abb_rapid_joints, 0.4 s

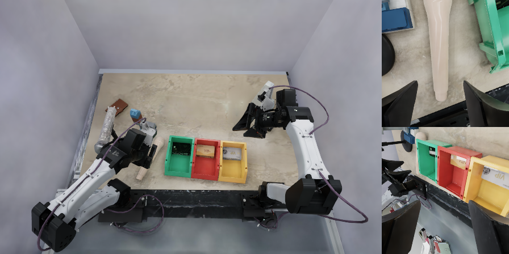R joints -4 70 66 -63 -44 14, 234 -188 232, 31 67 -67, 0 -71 -71, 71. L joints -31 45 34 -48 -4 -7, 160 218 105, 47 -20 -86, -41 -91 -1, 64. Camera -161 14 972, 48 0 -88, 1 -100 0
T_ROB_R: MoveAbsJ [-3.6,70.1,66.0,-63.2,-43.6,14.2], vmax, fine, tool0;
T_ROB_R: g_MoveTo 71.3;
T_ROB_L: MoveAbsJ [-31.4,45.5,34.3,-48.3,-4.2,-6.5], vmax, fine, tool0;
T_ROB_L: g_MoveTo 63.7;

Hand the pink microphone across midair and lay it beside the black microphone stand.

Stop;
